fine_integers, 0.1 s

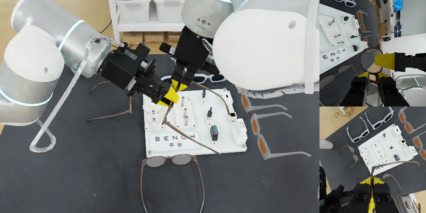R 553 -15 244, 8 20 -98, -39 -90 -22, 3. L 520 4 230, -30 -82 -49, -17 -46 87, 17. Camera 110 35 685, 65 -1 -76, -1 -100 0
55350,-1539,24394,-28635,5939,-560,341,52043,409,22954,20559,-3604,-2114,1713

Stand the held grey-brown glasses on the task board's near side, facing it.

55410,-1590,24430,-28635,5939,-560,0,52041,370,23000,20556,-3615,-2112,4436
